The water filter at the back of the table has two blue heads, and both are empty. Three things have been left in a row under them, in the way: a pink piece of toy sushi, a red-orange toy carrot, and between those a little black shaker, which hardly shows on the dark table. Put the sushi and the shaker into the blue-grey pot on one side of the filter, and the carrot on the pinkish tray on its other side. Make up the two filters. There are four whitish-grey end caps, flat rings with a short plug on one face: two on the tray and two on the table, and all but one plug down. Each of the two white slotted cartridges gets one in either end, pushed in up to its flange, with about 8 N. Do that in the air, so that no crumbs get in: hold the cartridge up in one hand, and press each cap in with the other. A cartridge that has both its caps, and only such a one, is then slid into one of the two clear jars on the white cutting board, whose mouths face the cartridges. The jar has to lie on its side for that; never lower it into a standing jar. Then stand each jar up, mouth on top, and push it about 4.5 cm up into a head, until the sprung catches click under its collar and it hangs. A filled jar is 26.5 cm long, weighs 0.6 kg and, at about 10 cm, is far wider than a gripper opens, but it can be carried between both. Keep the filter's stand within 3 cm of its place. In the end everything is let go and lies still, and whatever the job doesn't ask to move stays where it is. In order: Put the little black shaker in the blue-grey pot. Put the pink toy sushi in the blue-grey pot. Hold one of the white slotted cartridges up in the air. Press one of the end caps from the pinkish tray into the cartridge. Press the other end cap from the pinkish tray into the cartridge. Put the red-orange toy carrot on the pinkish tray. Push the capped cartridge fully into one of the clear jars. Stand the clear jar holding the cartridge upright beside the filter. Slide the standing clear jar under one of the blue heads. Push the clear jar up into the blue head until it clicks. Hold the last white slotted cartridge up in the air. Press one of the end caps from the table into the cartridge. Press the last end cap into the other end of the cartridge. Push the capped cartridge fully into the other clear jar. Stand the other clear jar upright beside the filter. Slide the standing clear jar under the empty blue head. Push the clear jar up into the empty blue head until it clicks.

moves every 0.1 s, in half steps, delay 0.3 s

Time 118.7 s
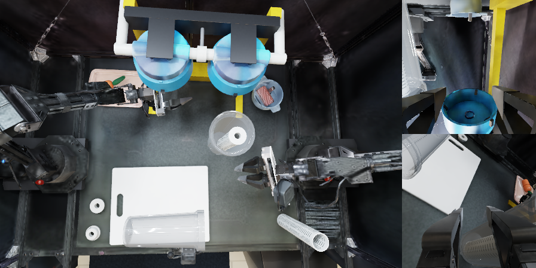C581 R531665242409540489469452582032 L496666310599501514514500401060

R499552488475506520500
R496546491479512515500
R493544493481520508500
R487540499484528501500
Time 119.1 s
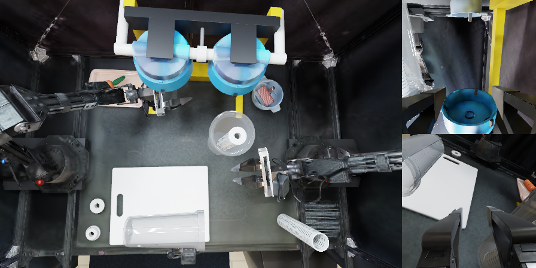C581 R529674241403523488481464591032 L496666310599501514514500401060

R479534502488534496500
R475528505489540495500
R473528506491542497500
R473528506491542497530
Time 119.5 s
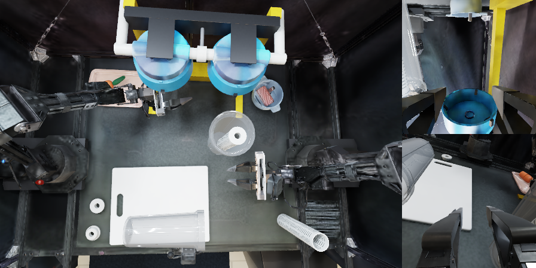C581 R526679241402519502497474596032 L496666310599501514514500401060

R474526508492544498530
R480526506492544498517
R482526502492542498500
R488524501492540498500
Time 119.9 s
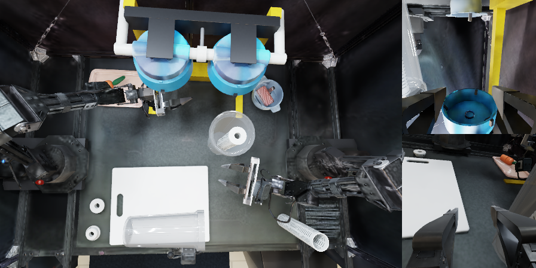C581 R520683244406522528523480595058 L496666310599501514514500401060

R494524502492540498500
R500524500491542501500
R503524498491542501500
R511522495491542501500
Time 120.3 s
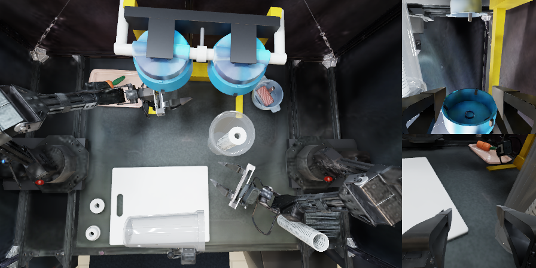C581 R517687245417525550548485586060 L496666310599501514514500401060

R515520494493540500500
R518520495494540502500
R518520495495540503500
R520518494496542505500
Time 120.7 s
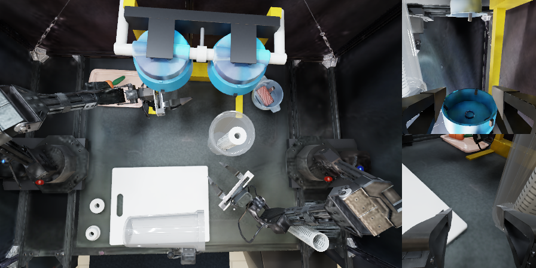C581 R517691246434529569570491571060 L496666310599501514514500401060

R520518494496542505500
R522522500496542505500
R525524505499540506500
R528526520499536506500
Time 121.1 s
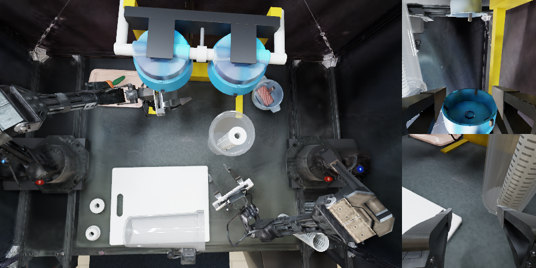C581 R520695246454531583587495550060 L496666310599501514514500401060

R525524526501530504500
R521520527501524504500
R519516524502518503500
R511508516502512503500
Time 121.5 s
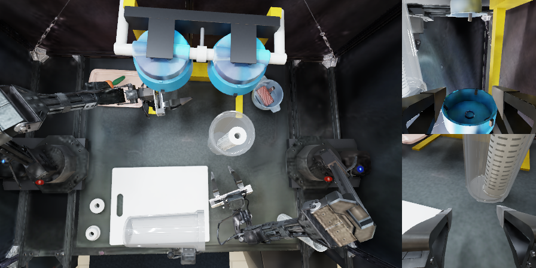C581 R524700248473532591596498529060 L496666310599501514514500401060

R509506513502510503500
R509504513502508503500
R510504515504508502500
R510506515504508502500
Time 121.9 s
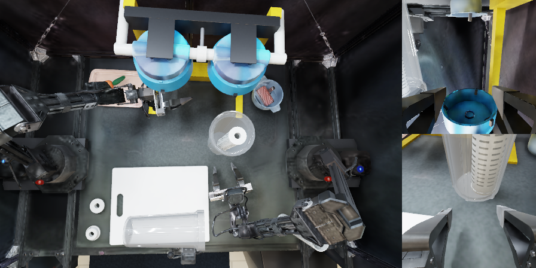C581 R527703251481533593598499520060 L496666310599501514514500401060

R510506515504508502500
R508504512504506502500
R505500507
R502496503
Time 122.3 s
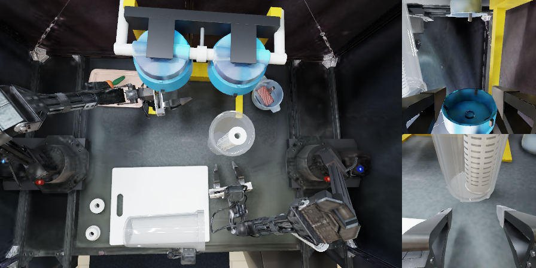C581 R528704253486532594599500515060 L496666310599501514514500401060

R499496503
R502496503
R502496503
R501496502
R499498503
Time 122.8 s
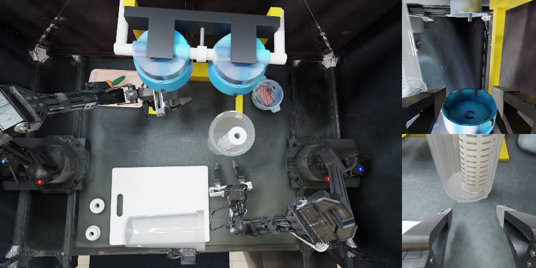C581 R529705253488532594599500513060 L496666310599501514514500401060

hold
hold
hold
hold
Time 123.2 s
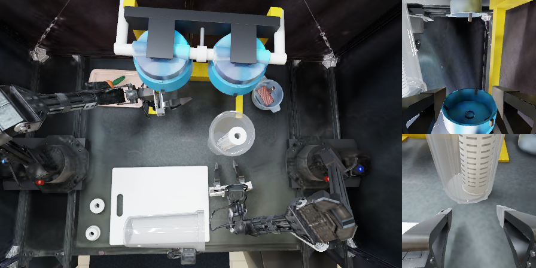C581 R529704253487531594599501513060 L496666310599501514514500401060

R498500511
R494498519
R490500536
R486500546
R487498548
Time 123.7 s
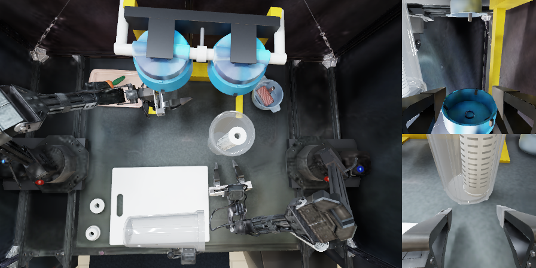C581 R528704254487530594599501514060 L496666310599501514514500401060

R491496543
R492494542
R494492545
R497492560
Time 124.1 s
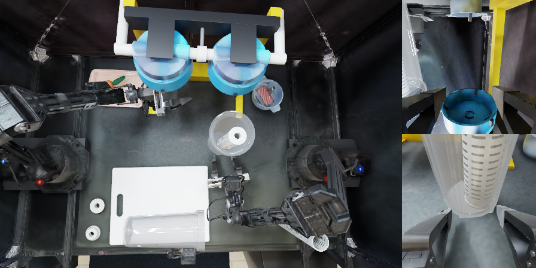C581 R527705262488530595599499513060 L496666310599501514514500401060

R499492573
R502494577
R503494578
R503494575
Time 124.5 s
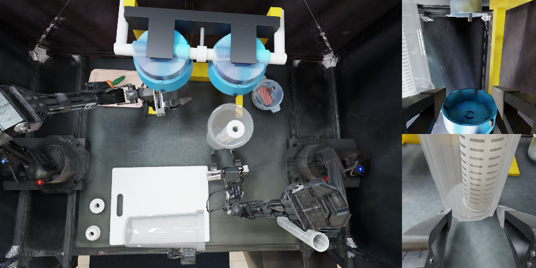C581 R526705270486530594599500515061 L496666310599501514514500401060

R503494575
R503494575
R504496577
R506496576
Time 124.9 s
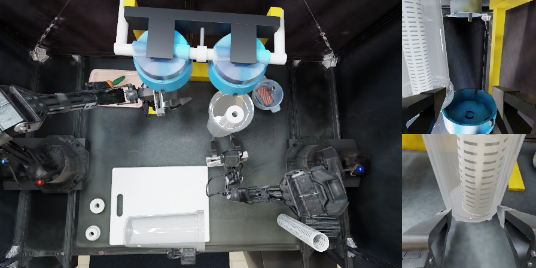C581 R526705283486530594599500515061 L496666310599501514514500401060

R506496569
R505494553
R505494543
R503492537
